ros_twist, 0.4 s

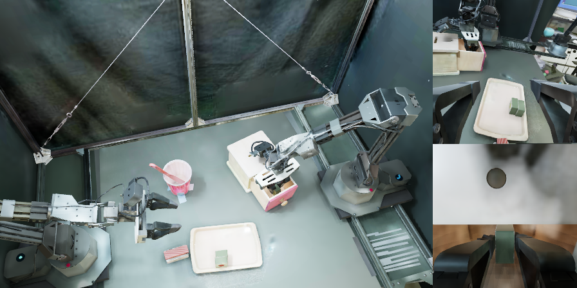R 58 -201 47, 0 -2 -100, 26 -97 2, 20. L -32 147 212, -13 -96 -24, -97 8 21, 61. Camera -442 141 1094, 57 -15 -81, -25 -97 0

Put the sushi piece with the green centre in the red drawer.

right_twist: {linear: {x: 0.000, y: 0.000, z: -0.001}, angular: {x: 0.01, y: 0.00, z: 0.00}}
right_gripper: {position: 0.000}
left_twist: {linear: {x: 0.000, y: 0.000, z: 0.000}, angular: {x: 0.00, y: 0.00, z: 0.00}}
left_gripper: {position: 0.061}
